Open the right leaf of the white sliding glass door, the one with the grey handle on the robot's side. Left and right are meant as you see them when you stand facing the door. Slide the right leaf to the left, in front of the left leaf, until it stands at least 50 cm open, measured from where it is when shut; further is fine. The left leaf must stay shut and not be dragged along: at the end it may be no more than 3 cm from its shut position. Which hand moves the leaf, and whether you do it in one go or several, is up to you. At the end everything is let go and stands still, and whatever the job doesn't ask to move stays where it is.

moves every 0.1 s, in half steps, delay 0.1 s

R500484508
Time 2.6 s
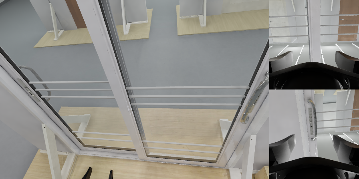C547 R584690280521511597403493522086 L435684308517500599401497517086

R502466518
R505438538503498497500
R507404554511498495500
R512384573519498491493
R515378589520498491493
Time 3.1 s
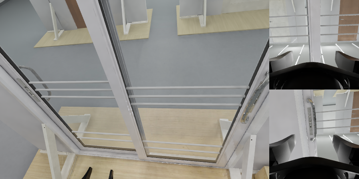C547 R584685286520513597403493521085 L435684308517500599401497517086

R519382603522500490493
R522388610524500488500
R523408604524500488500
R523422595522502490500
R523432587520502491500
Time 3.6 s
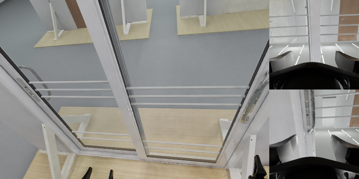C547 R588669305519504598402495520077 L435684308517500599401497517086

R523442587520502491495
R523448587520502491495
R523452585519502491500
R525458585519502493500
R525466585519502493500
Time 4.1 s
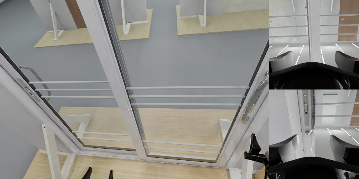C547 R591668324520501598402498520072 L435684308517500599401497517086

R524470583517502494500
R521474579517502494494
R521476577517502496494
R520478575517502496500
R520480575517502496500
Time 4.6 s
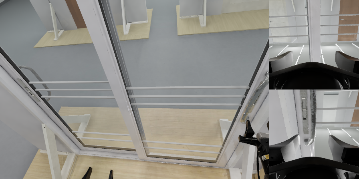C547 R595674342520501598402499520067 L435684308517500599401497517086

R520478573517502496500
R519476571517502496500
R518474568519502495500
R517470562519502495500
R513456544521502495500
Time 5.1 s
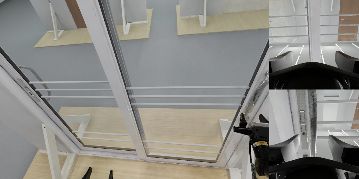C547 R599686358520503598402498520067 L435684308517500599401497517086

R510448535521502495494
R509440529521500495494
R509436527521500493500
R507430521521500495500
R508426517521500495500
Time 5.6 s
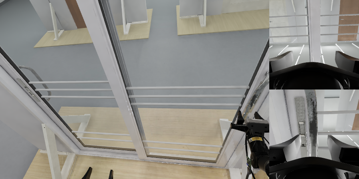C547 R600693365521504598402498521062 L435684308517500599401497517086

R508424515523502494500
R508422515523502494500
R507420513523500494500
R504416507521500493500
R503412503521500495500
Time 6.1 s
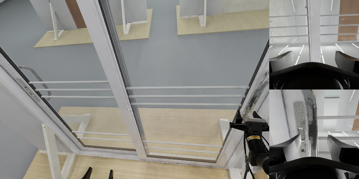C547 R601696368521504598402498521062 L435684308517500599401497517086

R504408501523500494500
R504410501523500494500
R504410501521502495500
R504408501521502493500
R505408503521500495500
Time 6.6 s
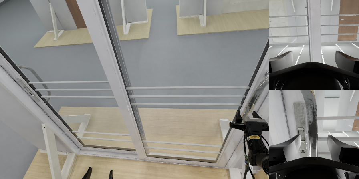C547 R601696368521503598402498521062 L435684308517500599401497517086

R503408503521500495500
R505410503521500495500
R504412501521500495500
R504414501519500495500
R504412501521500495500
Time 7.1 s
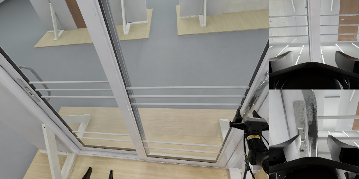C547 R601695369521503598402498521062 L435684308517500599401497517086

R504412499521502495500
R504412499521502495500
R504410501521500495500
R503410503521500495500
R505410503521500495500
R505410503521500495500
R504412501519500495500
R504412501519500495500
R504412499519502495500
R504412499519502495500
R504412501519500495500
R503412503519500495500
R503412503519500495500
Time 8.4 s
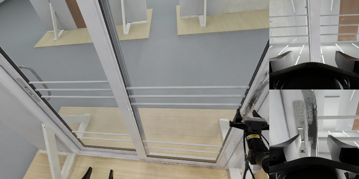C547 R601695369521502598402498521062 L435684308517500599401497517086

R505414503519500493500
R504416501519500495500
R504416501519502495500
R504414499519502495500
R504412499519500495500
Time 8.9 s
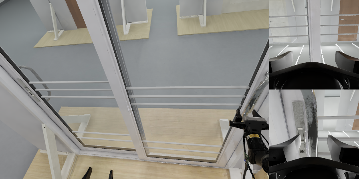C547 R601696370521502598402498521062 L435684308517500599401497517086

R504412499519500495500
R504412499519500495500
R504412499519500495500
R504412499519500495500
R504412499519502495500
R504410499519502495500
R504412499519500495500
R500500500500500500500
hold
R502482500
R500444500512500497500
R500422502517500496500
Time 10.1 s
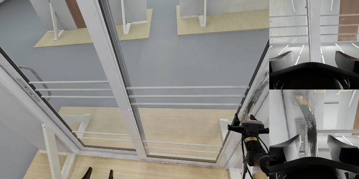C547 R601705369521510597402499521062 L435684308517500599401497517086

R500426502516500496500
R500430502516500496500
R500430502516500496500
R500432502516500496500
R500432502516500496500
R500432502516500496500
R500432502516500496500
R500430502516500496500
R500442502514500497500
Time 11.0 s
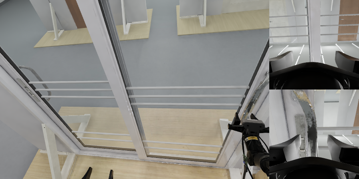C547 R601702369521507598402498521062 L435684308517500599401497517086

R500460502510500498500
R500472502508500498500
R500472502506500499500
R500472502506500499500
R500474502506500499460
R500476502506500499460
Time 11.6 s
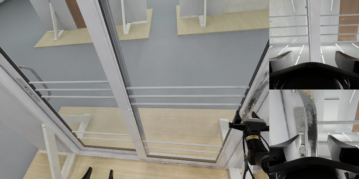C547 R601699369521505598402498521055 L435684308517500599401497517086

R500476502506500499460
R500476502506500499472
R500476502506500501479
R500476502507500502479
R500478502507500502479
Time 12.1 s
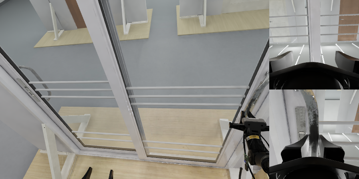C547 R602699369521505598402500521022 L435684308517500599401497517086

R479478507518496500490
R459478510532490496490
R437476511530486497490
R415476514525480502490
R395478517515476503490
R373478518513472503490
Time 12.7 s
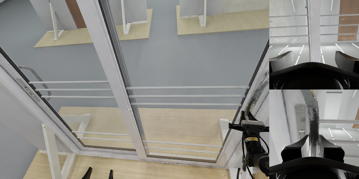C547 R602699369522496597403502522022 L435684308517500599401497517086

R352478519511466503490
R356478518511466503490
R338478521509460504490
R344478519509460504490
R354478519509460504490
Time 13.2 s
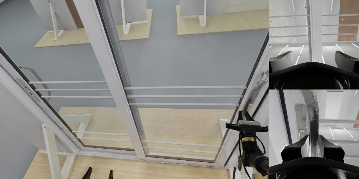C547 R598699370523495597403502523022 L435684308517500599401497517086

R336478519509456504490
R346478517509458504490
R358478516509460504490
R342480518510456506490
R351480515510460506490
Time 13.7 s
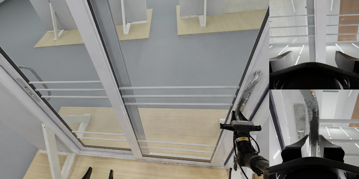C547 R591699371518495598402502518022 L435684308517500599401497517086

R339478516510458506490
R351478513510460506490
R337478515510458506490
R351480513510460506490
R338478512508458506490
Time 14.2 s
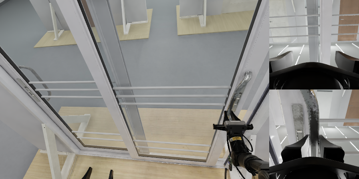C547 R582699372511495599401502511022 L435684308517500599401497517086

R352480511508460506490
R342480511508458506490
R356480508508462506490
R346480508508460506490
R332480510508456506490
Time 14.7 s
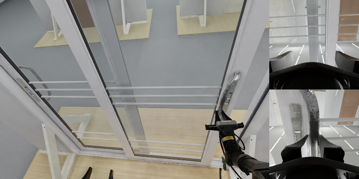C547 R571699374504494600400502504022 L435684308517500599401497517086

R350480508506460507490
R339480506506460507490
R355480504506462507490
R347480504506462507490
R334482503506460507490
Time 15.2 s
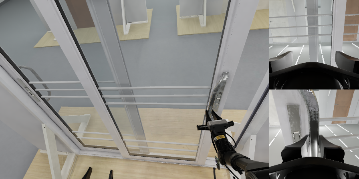C547 R560699376495494600400502495022 L435684308517500599401497517086

R354482500506464507490
R346482500506462507490
R337482500504460507490
R357482497504464507490
R351482497504464507490
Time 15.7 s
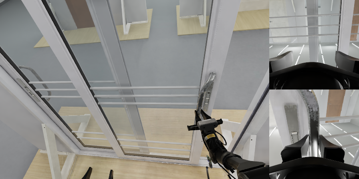C547 R547699378486493599401502486023 L435684308517500599401497517086

R342484495504462507490
R336484494504462507490
R335484497502464508490
R335484497502464508490
R337484498501464506490
